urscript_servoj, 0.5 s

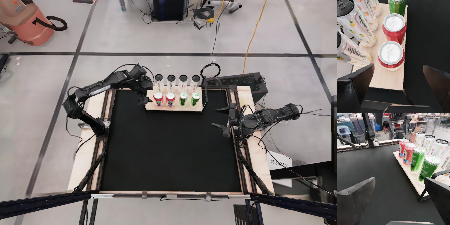R joints 19 23 32 -37 35 17, 32 -245 227, 32 87 -38, 94 -34 1, 79. L joints 38 88 75 -47 19 29, 187 125 198, 4 -59 -80, -100 -6 0, 79. Camera -292 9 1032, 40 1 -92, 1 -100 0
servoj([0.3401, 0.4093, 0.5577, -0.6484, 0.6190, 0.2987]) # right
rq_move(3) # right
servoj([0.6638, 1.5316, 1.3123, -0.8160, 0.3341, 0.5126]) # left
rq_move(3) # left

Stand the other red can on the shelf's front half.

rq_move(0) # right
servoj([0.2660, 0.7968, 0.8084, -0.6960, -0.0108, -0.0243]) # left
rq_move(0) # left
